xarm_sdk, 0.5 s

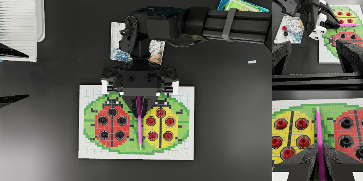R -45 -13 23, -85 1 -52, 2 100 -2, 7. L 27 184 182, 1 -94 -35, -100 -1 0, 59. Camera -4 -2 730, 1 -1 -100, -1 -100 1
right.set_servo_cartesian([-44.8, -12.9, 22.6, -178.2, -58.5, 177.1])
right.set_gripper_position(100)
left.set_servo_cartesian([26.9, 184.1, 182.3, 179.8, -69.7, -89.2])
left.set_gripper_position(850)

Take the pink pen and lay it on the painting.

right.set_servo_cartesian([-46.9, -10.8, 22.9, -179.1, -58.1, 177.9])
right.set_gripper_position(316)
left.set_servo_cartesian([27.0, 184.0, 182.5, 179.7, -69.7, -89.1])
left.set_gripper_position(845)
